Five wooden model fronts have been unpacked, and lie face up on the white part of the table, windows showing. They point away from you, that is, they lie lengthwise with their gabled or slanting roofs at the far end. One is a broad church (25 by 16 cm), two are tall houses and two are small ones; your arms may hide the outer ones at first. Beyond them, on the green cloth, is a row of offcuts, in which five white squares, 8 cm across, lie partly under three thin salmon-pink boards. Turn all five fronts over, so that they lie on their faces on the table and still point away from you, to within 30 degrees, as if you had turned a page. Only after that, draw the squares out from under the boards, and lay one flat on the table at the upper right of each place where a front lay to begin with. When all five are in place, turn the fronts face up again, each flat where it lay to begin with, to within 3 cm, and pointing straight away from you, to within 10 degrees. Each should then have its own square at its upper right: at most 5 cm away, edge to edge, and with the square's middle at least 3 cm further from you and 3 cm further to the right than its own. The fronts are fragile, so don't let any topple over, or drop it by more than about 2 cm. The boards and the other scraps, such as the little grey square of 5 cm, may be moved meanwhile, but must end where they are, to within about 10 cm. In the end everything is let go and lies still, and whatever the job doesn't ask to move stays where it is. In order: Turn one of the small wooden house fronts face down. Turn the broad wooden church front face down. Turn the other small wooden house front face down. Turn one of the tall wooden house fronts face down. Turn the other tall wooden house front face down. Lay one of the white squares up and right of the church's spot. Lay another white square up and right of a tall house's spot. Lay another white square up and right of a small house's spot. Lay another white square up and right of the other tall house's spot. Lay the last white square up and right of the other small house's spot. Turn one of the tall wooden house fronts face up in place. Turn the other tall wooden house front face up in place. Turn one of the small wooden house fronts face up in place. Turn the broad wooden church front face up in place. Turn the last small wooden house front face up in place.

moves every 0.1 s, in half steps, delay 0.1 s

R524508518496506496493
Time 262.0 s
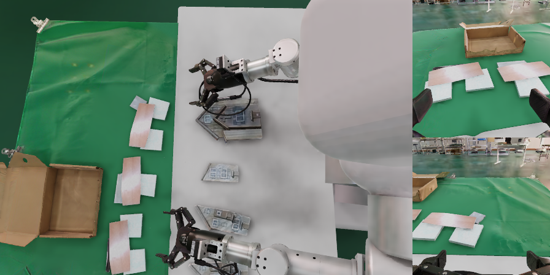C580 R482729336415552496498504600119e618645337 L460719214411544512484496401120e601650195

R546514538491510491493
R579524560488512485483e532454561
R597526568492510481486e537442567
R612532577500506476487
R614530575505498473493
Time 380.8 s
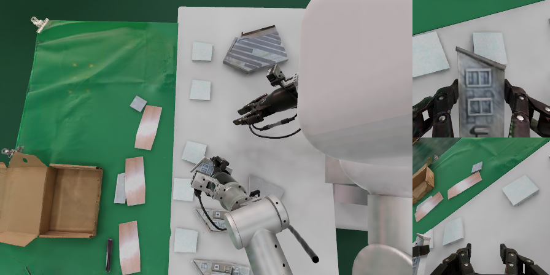C580 R530726310431572488534546582048e640619342 L505732265475592532463521410063e548643174

R540526576556488492494 L541544492474464499490
R542522578556488492500 L539542486478468496490
R540516574556486492500 L539542492481476496490
R548514578557486490500 L523542490488484497490e539524550
R548510578555486490500 L518542498496494496490e539514528
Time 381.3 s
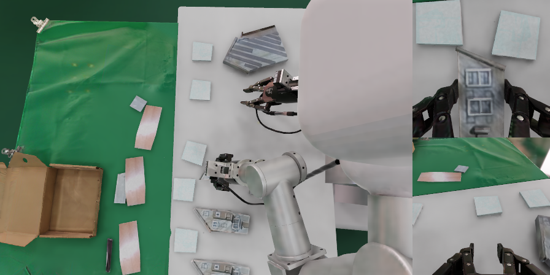C580 R538730331434573519523495597041e643619332 L511742262469595505488501401063e556657196

R553508571555484490500 L512526495498496498524
R551502571555484490500 L508510497498498498524
R553502565555484490500 L504502502500500498519
R553498565555482490500 L502502500500500500507
R558502556553482489500 L500484500
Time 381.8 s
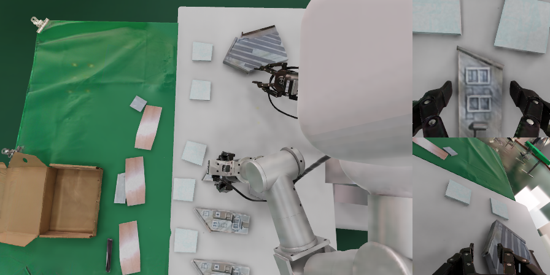C580 R550729351433560545507445583041e642621327 L513746261470595502491499400085e560658199

R558502552553480489500 L504470500
R554510539545484489500 L502466502e511502505
R549514531539486490500 L498466504e511504509
R538514520531490489500 L502480504
R532512515525492489500 L502494502
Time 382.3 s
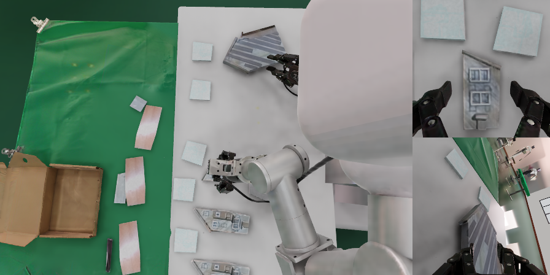C580 R562729363430543557490416553041e638628324 L513739261470595502491499400086e561659200

R517506506514496495500
R508506503
Re497504506
hold
R497502494
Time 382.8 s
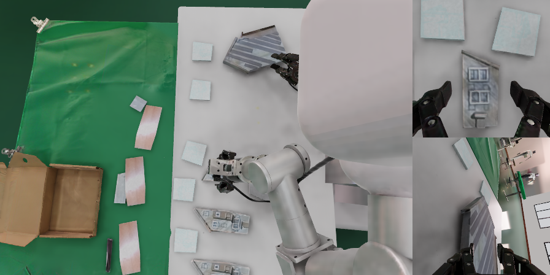C580 R565730365430541559487412545041e636631323 L513739261470595502491499400086e561659200

hold
hold
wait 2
R500518500
R500534502
R498540500
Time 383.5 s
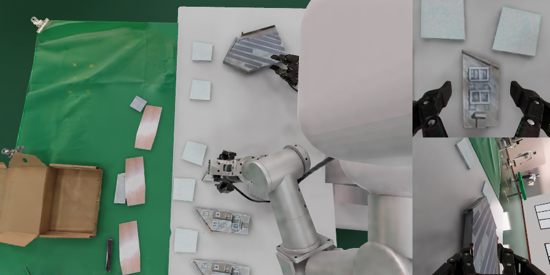C580 R565732364430541559486412545041e635633323 L513739261470595502491499400086e561659200

R496538498
R496530498
R496522498
R498512498
R498504496
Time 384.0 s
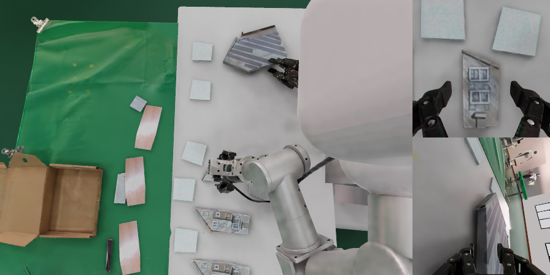C580 R565740365430541559486412545041e628640321 L513739261470595502491499400086e561659200

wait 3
R498500502
R497502506
R495506513
R496508517
R497504514
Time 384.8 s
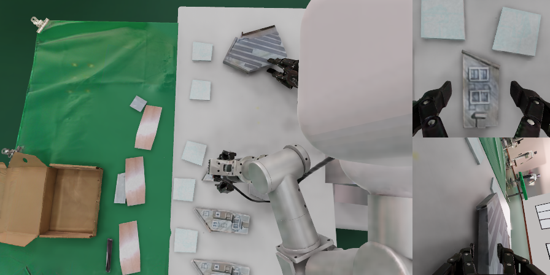C580 R564741366430541558486412545040e627641322 L513739261470595502491499400086e561659200

R499506512
R499504514
R499504514
R501502514
R501500514e502498520
